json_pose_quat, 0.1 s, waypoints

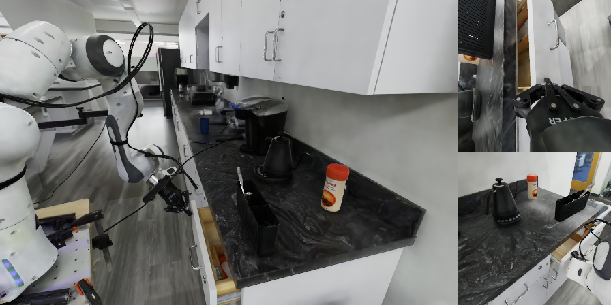R 476 166 124, 44 -62 -64, -66 26 -71, 0. Camera 202 -582 710, 49 79 -37, 85 -53 2
{"arm": {"position": [0.476, 0.166, 0.124], "rotation": [0.047, -0.441, 0.792, -0.419], "gripper": 0.000}}

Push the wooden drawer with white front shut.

{"arm": {"position": [0.530, 0.156, 0.124], "rotation": [0.094, -0.446, 0.768, -0.450]}}
